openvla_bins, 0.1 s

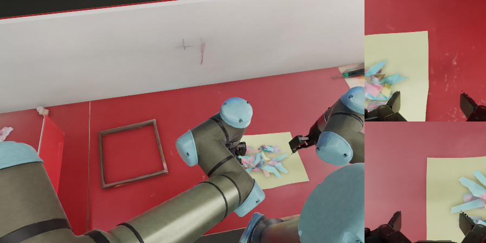R 432 97 858, 0 48 88, -99 12 -6, 87. L 128 125 842, 0 48 88, -100 1 -1, 87. Camera 859, 0 -48 -88

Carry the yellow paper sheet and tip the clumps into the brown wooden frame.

128 128 129 128 128 128 132 128 128 129 128 128 128 130
